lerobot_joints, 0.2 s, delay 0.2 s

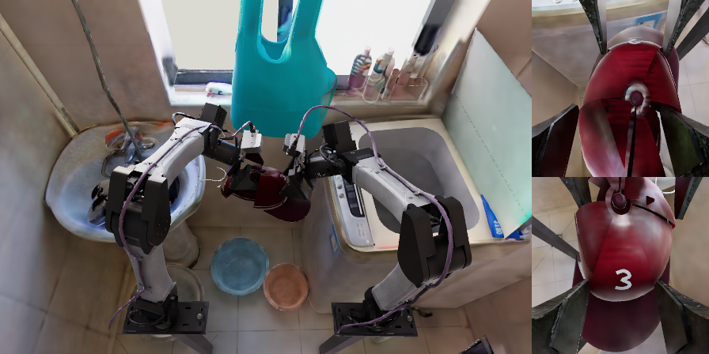R joints 18 92 66 -25 -52 -41, 321 -37 946, 12 87 -48, 99 -16 -5, 67. L joints -15 106 86 -50 61 69, 346 37 952, -7 -89 -46, -100 9 -2, 86. Camera -160 24 1664, 57 -1 -82, 1 -100 1
{"right_j1.pos": 18.5, "right_j2.pos": 91.8, "right_j3.pos": 66.3, "right_j4.pos": -25.4, "right_j5.pos": -52.2, "right_j6.pos": -40.9, "right_grip.pos": 76, "left_j1.pos": -15.3, "left_j2.pos": 106.2, "left_j3.pos": 86.4, "left_j4.pos": -50.2, "left_j5.pos": 61.1, "left_j6.pos": 68.9, "left_grip.pos": 98}

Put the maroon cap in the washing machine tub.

{"right_j1.pos": 14.2, "right_j2.pos": 89.1, "right_j3.pos": 66.0, "right_j4.pos": -27.6, "right_j5.pos": -51.3, "right_j6.pos": -41.8, "right_grip.pos": 29, "left_j1.pos": -7.7, "left_j2.pos": 99.8, "left_j3.pos": 83.4, "left_j4.pos": -56.8, "left_j5.pos": 62.2, "left_j6.pos": 69.5, "left_grip.pos": 100}
